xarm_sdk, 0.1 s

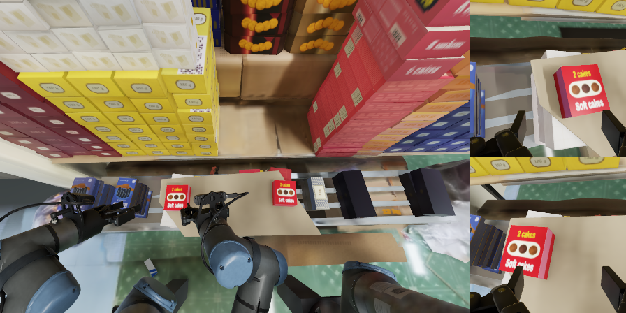R 384 105 651, 50 34 -79, 18 -94 -30, 76. L 384 341 648, 46 -38 -80, -19 -92 33, 75. Camera 293 1 1294, 38 -3 -93, -3 -100 2
right.set_servo_cartesian([384.3, 104.5, 650.8, -159.6, -32.0, -0.6])
right.set_gripper_position(733)
left.set_servo_cartesian([384.4, 340.9, 648.1, 157.7, -29.8, -0.1])
left.set_gripper_position(726)

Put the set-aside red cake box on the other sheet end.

right.set_servo_cartesian([382.3, 101.6, 655.9, -159.6, -32.0, -0.6])
right.set_gripper_position(848)
left.set_servo_cartesian([382.8, 343.1, 653.1, 157.7, -29.7, -0.1])
left.set_gripper_position(846)
